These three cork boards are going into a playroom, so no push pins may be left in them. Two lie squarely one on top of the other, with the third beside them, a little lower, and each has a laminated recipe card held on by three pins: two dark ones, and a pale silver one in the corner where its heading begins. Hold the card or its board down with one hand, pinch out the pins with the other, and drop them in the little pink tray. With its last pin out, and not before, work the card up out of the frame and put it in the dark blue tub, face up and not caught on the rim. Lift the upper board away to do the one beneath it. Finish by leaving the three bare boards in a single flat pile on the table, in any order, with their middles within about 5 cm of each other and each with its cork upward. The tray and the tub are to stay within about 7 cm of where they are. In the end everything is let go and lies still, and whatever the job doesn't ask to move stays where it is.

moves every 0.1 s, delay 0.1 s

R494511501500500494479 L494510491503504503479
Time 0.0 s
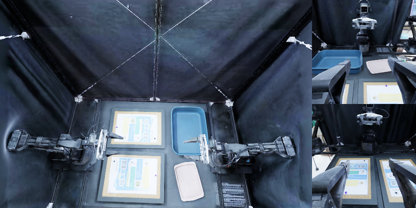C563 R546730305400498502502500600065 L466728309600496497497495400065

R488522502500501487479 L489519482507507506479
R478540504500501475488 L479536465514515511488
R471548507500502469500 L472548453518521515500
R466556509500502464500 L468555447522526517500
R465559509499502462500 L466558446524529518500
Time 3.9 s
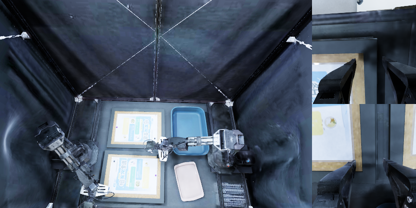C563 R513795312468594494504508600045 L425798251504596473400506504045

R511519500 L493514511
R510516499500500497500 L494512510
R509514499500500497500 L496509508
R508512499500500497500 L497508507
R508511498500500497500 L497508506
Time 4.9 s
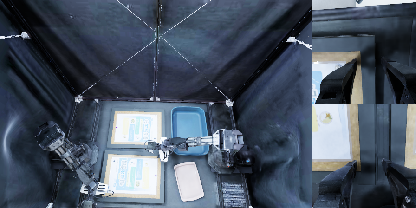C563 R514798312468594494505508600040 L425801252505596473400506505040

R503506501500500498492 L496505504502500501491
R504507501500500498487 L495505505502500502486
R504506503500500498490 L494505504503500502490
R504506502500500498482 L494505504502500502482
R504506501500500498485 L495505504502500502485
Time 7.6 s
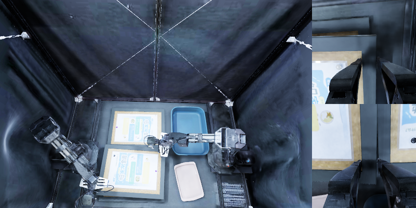C563 R515791320471596493505508600023 L425792263503597476400504506023

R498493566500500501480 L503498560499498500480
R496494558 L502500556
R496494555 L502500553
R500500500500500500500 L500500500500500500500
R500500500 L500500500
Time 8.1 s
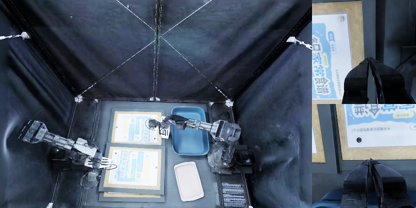C563 R517791346472596493505508600000 L428791288504597476400505504000

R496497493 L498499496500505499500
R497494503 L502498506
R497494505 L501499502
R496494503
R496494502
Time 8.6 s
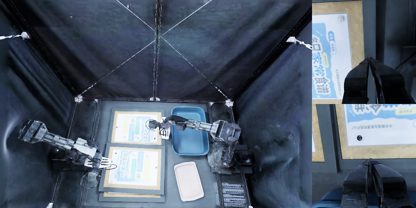C563 R518793344474596493504508600000 L427791287504597476400506506000

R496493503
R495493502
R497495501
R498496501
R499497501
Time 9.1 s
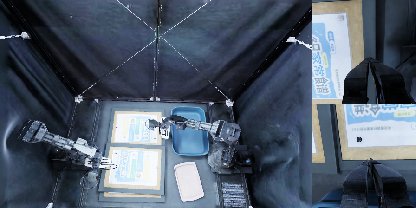C563 R517792344473596493504508600000 L427791287504597476400506506000

R499498501
R499498500
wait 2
R499499489500500501540 L500501488500500500540
R498499479500501501540 L500503477500500500540
R497502461500501502534 L498506460500501500534
R497505446500501501515 L498507449499501500514
R498505448500500501500 L499506451
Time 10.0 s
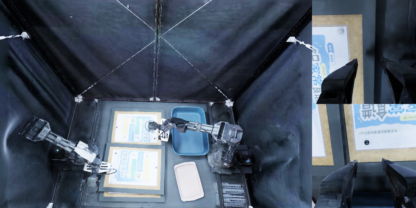C563 R515790338469595494506508599041 L426793278503597476400504504041

R500505456500500501500 L500504458
R503505475 L502502476
R504505489 L503499488
R505506496 L503498495
R504506498 L503498496
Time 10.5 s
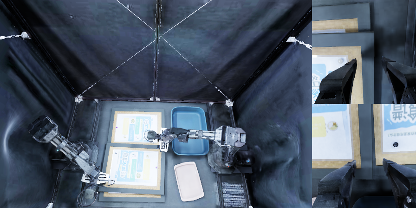C563 R514790325467594495506508600044 L425795267502597475400504505043

R504505497 L503498497
R505505497 L503498496
R504505497 L501499497
R502503498 L501499498
R500501498
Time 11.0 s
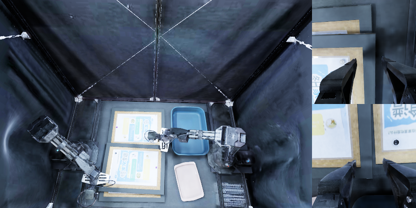C563 R515791325468595495507508599044 L426795266503597475400505505043

R500501498
hold
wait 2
R501507499 L498505500
R502514497 L497510501
R501518496 L496512500
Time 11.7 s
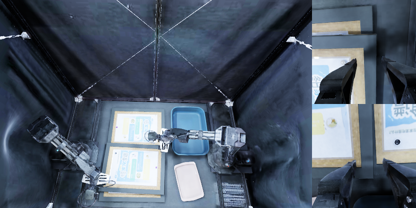C563 R515792325468595495507508599044 L426795265504597475400505505043

R502520496 L494515502
R502518498 L495513502
R502515500 L495512503
R503512499 L495510504
R503511500 L494509505
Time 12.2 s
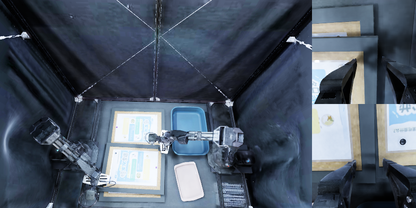C563 R515797324467594495507508599044 L426799265504597474400506505043

R505512500 L495509505
R506513500 L495509506
R505511501 L494507505
R504509501 L495506505
R504509500 L494506506
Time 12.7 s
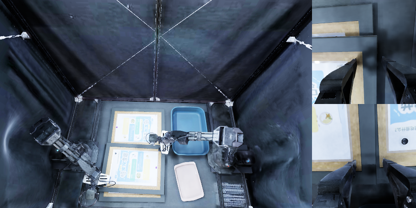C563 R516799323466594495507508599044 L426801265505596474400506505043

R504508501 L495506506
R505509501 L495506506
R504508501 L495506506
R504509501 L495506506
R505509501 L495506506
R505509501 L495506506
R505509501 L495506506
R505509500500499497492 L494506506502501502493
R505510501500500497492 L494507507502501502493
R504509501500500498488 L495506506502500502488
R505510503500500497491 L493506506502500502491
R505510503500500497487 L492506506502500502486
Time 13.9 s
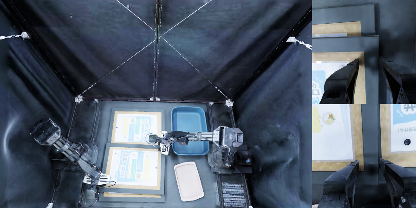C563 R515799322466594495506508599033 L427801265506596473400508505034

R506510503500500497489 L494505505501500502488
R504508502500500498481 L495505506501500502481
R504509501500499498485 L495505506501499502484
R505509500499499497475 L496506506502499502475
R505508500500499498475 L496506506502499502475
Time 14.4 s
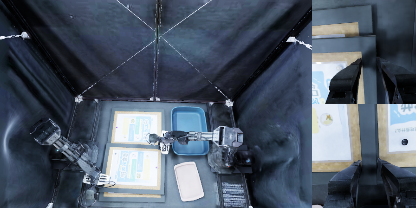C563 R515799323465594495507508599026 L426801264505596473400507507025

R505509500500500497475 L496506506502499502475
R505509500 L496506506
R505509500 L496506506
R505508500 L496506506
R505508500 L496506506
R505508500 L496506506
R505509500 L496506506
R505509500 L496506506
R504509500 L496506506
R504509500 L496506506
R504508500 L495507507502499502490
R505508500 L495506506
R504509500 L496506506
R504509500 L496506506
R502502500 L498500504
R501497500 L500495502
R501492500 L499490503
R501488501 L499487502
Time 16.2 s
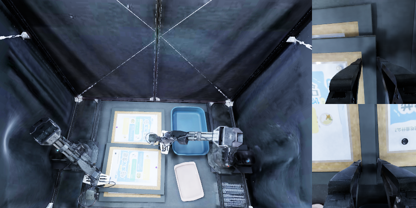C563 R516799323467594495507508599026 L426800265504597475400506507026

R500484504 L499482503
R499479507 L500479502
R499478516 L502481510498497500490
R499479526 L503484518498497500490
R498484539 L504490530498497500490
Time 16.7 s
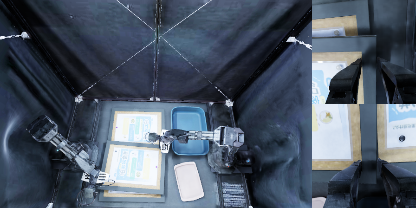C563 R517795325470595494507509599026 L425794269503597477400505508026

R498488547501499502490 L503494538498497500490
R496490550501499503490 L502498542499497500490
R495491549501499503490 L501499541499497500490
R496493546 L501500539499497500490
R495493545 L501500539
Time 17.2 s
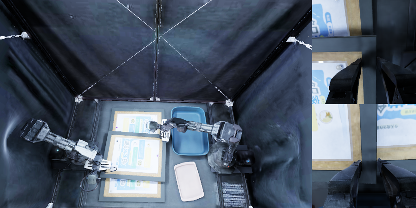C563 R518794343470595494506508599026 L427793286503597476400505507026

R495492544 L500500538
R495492542 L501500538
R495491542500499502490 L501500538
R495492543 L501501539
R496492545 L503500541499497500490
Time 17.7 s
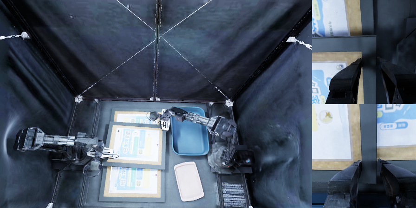C563 R518794361470595493505509599026 L428793303504597477400505506026

R496491546 L503499544499497500490
R496491549501499503490 L502499547500497500490
R495490550501499503490 L502499549500497500490
R495490550501499503490 L502499548500497500490
R496489548501499503490 L502499547500497500490
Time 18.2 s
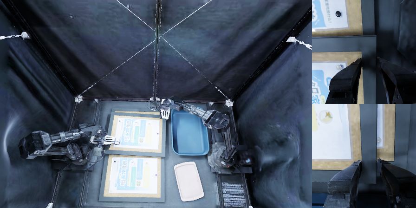C563 R518796381471595493505509599026 L429794323504597476400505505026

R496491544501499503490 L502502542500497500490
R496493539501499503490 L501504539501497500490
R495496527501499503490 L500508527501497500490
R495499516501499503490 L500511517
R495498508501499503490 L500510509
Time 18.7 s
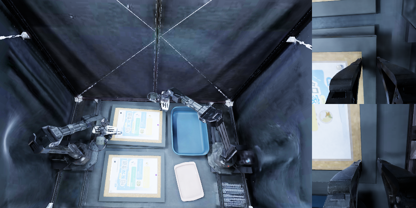C563 R519798396470595492504510599026 L429797337503597477400504505026

R494497504502499503490 L499507505
R494498501 L499505503
R494499500 L499505502
R495499500500500501519 L498503502500498499519
R495499499500500501519 L498502501500498500519
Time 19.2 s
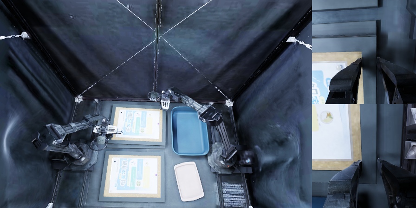C563 R519799398469595493504509600027 L430799339503597477400504504026

R495498499500499501516 L498500501500498500516
R495498497 L497500499
R495498496 L498500499
R495498495 L498500499
R494498496 L498500499
R495498496 L498500499
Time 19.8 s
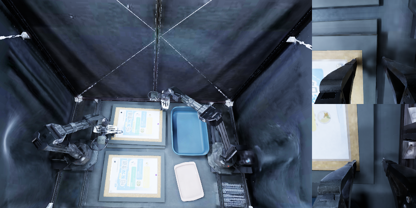C563 R519799399469595493504508600043 L430800339504597478400505503043

R494498496
R495497496
R495497496
R495497495
R494497496
R494497496
R495497495
R495497496
R495498496
R495497496
R495498496
R495498497
